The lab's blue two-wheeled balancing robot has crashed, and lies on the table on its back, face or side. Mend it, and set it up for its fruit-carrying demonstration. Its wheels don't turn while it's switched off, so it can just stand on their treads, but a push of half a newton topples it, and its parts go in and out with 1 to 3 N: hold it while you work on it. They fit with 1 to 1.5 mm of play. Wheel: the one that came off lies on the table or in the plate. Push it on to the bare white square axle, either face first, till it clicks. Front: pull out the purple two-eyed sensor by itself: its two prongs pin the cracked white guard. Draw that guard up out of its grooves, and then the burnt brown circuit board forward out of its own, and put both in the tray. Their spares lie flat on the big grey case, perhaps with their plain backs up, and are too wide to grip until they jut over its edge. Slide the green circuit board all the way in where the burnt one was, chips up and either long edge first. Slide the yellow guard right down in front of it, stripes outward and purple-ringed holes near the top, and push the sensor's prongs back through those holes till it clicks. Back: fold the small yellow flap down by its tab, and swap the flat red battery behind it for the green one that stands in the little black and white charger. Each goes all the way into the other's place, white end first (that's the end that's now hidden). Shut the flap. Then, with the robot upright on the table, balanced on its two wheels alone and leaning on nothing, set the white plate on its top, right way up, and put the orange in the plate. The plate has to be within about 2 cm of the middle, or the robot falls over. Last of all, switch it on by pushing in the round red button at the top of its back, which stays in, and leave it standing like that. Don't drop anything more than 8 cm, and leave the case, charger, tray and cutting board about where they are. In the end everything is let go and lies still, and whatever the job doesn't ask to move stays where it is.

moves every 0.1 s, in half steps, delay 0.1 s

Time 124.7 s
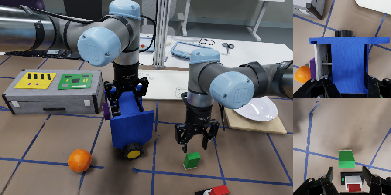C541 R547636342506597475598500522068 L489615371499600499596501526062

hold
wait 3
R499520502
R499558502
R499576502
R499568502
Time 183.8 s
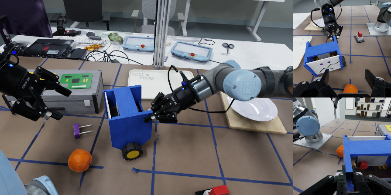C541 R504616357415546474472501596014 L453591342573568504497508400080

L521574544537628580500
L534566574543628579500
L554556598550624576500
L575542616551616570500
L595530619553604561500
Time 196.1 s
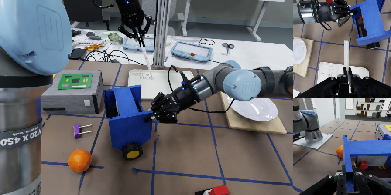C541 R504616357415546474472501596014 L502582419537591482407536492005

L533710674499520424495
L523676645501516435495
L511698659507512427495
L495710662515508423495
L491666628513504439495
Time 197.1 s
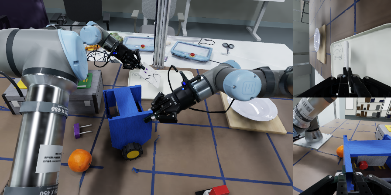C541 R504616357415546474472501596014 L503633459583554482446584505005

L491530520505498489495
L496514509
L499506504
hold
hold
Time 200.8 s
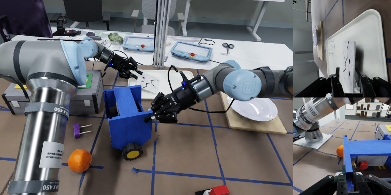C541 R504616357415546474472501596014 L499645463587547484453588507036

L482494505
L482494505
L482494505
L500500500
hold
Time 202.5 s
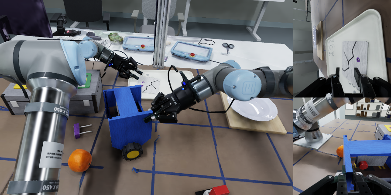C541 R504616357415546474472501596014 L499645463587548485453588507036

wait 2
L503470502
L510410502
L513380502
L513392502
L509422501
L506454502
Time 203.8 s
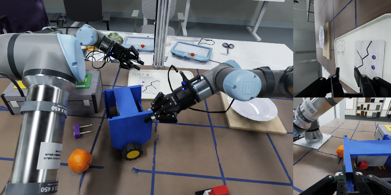C541 R504616357415546474472501596014 L501630463587548485453588507036

hold
L495500497497498501500
L482494487487494501500
L463484472474488502500
L440476453456478504500
L420464430438470505500
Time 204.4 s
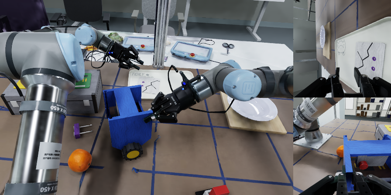C541 R504616357415546474472501596014 L499629461587547485452588502036

L401452404421462508500
L388442378405456510500
L379436352391450510500
L378430328381446510500
L383426304372444509500
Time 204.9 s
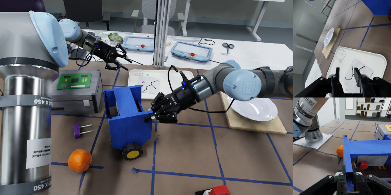C541 R504616357415546474472501596014 L485621447588544483453577457036

L392424284366442507500
L406424267363442505500
L434444318394456502500
L448448313394458502500
L460450309393460499500
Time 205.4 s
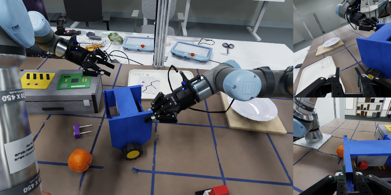C541 R504616357415546474472501596014 L469609417592535483471530409036

L469450296387460497500
L479450288383460497500
L492456295387462494500
L501462313397468494500
L506470336410472493500
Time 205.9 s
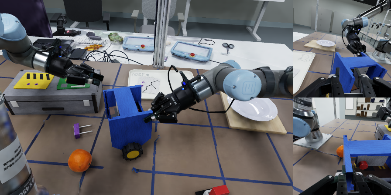C541 R504616357415546474472501596014 L465601387596525485491475404036

L509476368427478493500
L509484404447484495500
L507492437465490498500
L503496463480494498500
L502500480488498499500
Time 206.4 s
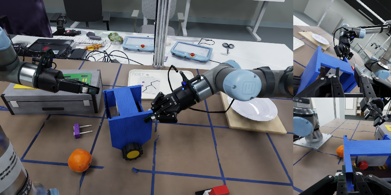C541 R504616357415546474472501596014 L466597369598518488500443418036

L501502488
L500502493
L501502496
hold
hold
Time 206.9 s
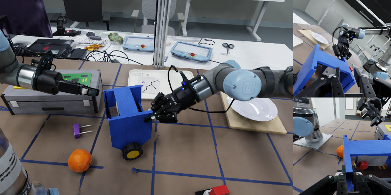C541 R504616357415546474472501596014 L466597367598517488501440420036

hold
L499508502496498499500
L498528503480494498500
L497558505456488494500
L497590505430482493500
L497616501406478488500
L501632496390476487500
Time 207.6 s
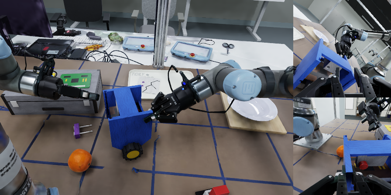C541 R504616357415546474472501596014 L466603367599513490502428431036

L504636488382476484500
L507630483385478483500
L509614480398482485500
L509586484420488488500
L506558487447492492500
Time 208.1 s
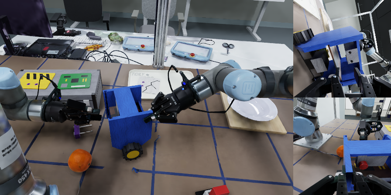C541 R504616357415546474472501596014 L466622365600502497501402482036

L505534493469496496500
L502518497482498497500
L500510500491498499500
L499506502
L499504502
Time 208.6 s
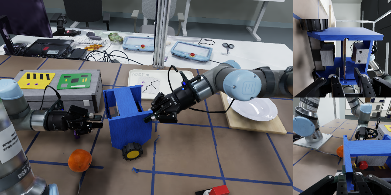C541 R504616357415546474472501596014 L467628364600499499499400500036

hold
hold
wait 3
L510500507502498501491
L518500513502498501491
L520500514502498501491
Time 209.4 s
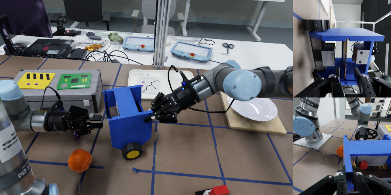C541 R504616357415546474472501596014 L467628365600499500499400501036

L524500514501498503490
L526500515502496504500
L526500515
L521500512
L520500509
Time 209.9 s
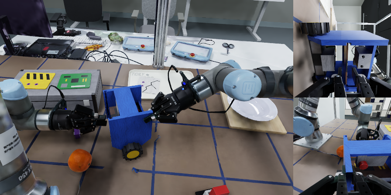C541 R504616357415546474472501596014 L471629367600500502500400500026

L520500506
L521498505
L522498503
L520498502
L519498501
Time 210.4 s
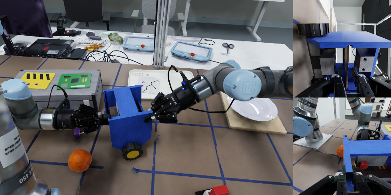C541 R504616357415546474472501596014 L474629368600500503500400500026

L516498501
L516498501
L514498500
L514498500
L513498499
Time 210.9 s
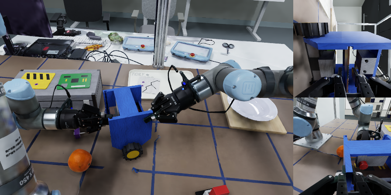C541 R504616357415546474472501596014 L476629368600500503500400500026

L510498500
L510498500
L510498500
L510498500
L510498500
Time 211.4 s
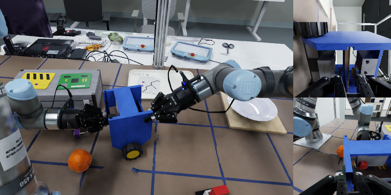C541 R504616357415546474472501596014 L477629368600500503500400500026

L508498498
L508498498
L508498498
L510498500
L510498500
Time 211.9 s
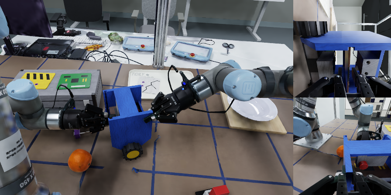C541 R504616357415546474472501596014 L479629368600500503500400500026

L507498500
L506498499500500500475
L503498499500500500475
L503498499500500500475
hold
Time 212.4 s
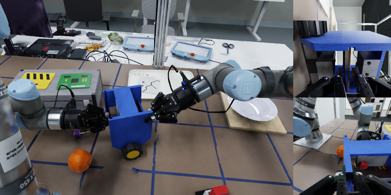C541 R504616357415546474472501596014 L479629368600500503500400500018

L503498499500500500490
L500500500500500500495
L500500500500500500495
L500500500500500500495
hold
hold
L497500501
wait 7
L488500496
L476500493
L474500492
L468500490
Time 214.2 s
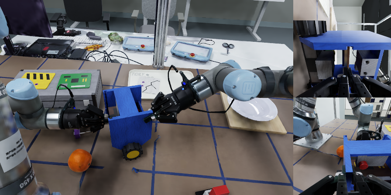C541 R504616357415546474472501596014 L478628368600500503500400500005

L464500489
L468500490
L465500488
L462500488
L468500490
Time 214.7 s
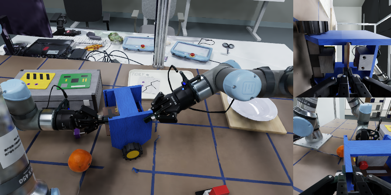C541 R504616357415546474472501596014 L473628367600500503500400500005

L465500488
L463500487
L469500488
L465498488
L463498487
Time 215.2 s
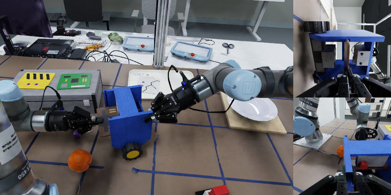C541 R504616357415546474472501596014 L467628365600500503500400500005

L469498488
L465500488
L463500487
L469500488
L468500487
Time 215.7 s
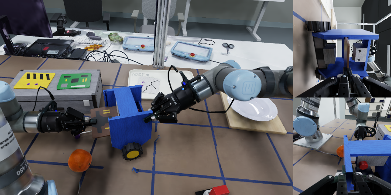C541 R504616357415546474472501596014 L462628363600500503500400500005

L468500487
L469498488
L469498488
L471498489
L472500491
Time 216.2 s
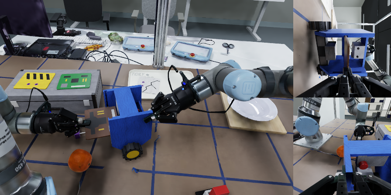C541 R504616357415546474472501596014 L457628362600500503500400500005

L475500490
L477500491
L479500492
L480500494
L482500495
